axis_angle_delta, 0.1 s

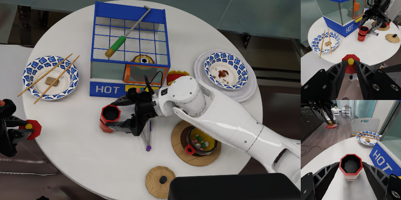R 423 56 79, 21 81 -55, 97 -24 1, 55. L 367 277 125, 41 -56 -72, -81 -59 -1, 16. Camera 5 141 856, 50 -23 -83, -13 -97 19

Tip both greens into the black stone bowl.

right position: 0.1 0.2 0.0; rotation: 0.96 0.21 -0.19 0.8; gripper: 1.5
left position: 0.0 0.0 0.0; gripper: 0.0
